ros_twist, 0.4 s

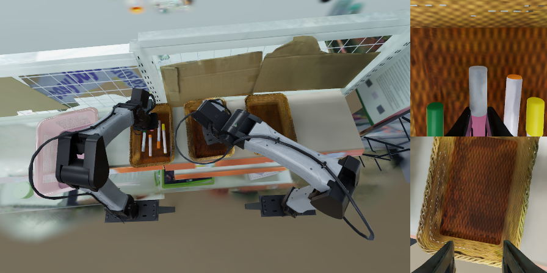R 261 -33 202, 41 14 -90, 28 -96 -2, 40. L 367 249 34, 23 -1 -97, 6 -100 2, 13. Camera 1 -6 846, 35 1 -94, -4 -100 -3

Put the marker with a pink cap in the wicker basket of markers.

right_twist: {linear: {x: 0.000, y: 0.000, z: 0.000}, angular: {x: 0.00, y: 0.00, z: 0.00}}
right_gripper: {position: 0.040}
left_twist: {linear: {x: -0.001, y: 0.000, z: 0.001}, angular: {x: 0.00, y: 0.00, z: 0.00}}
left_gripper: {position: 0.000}
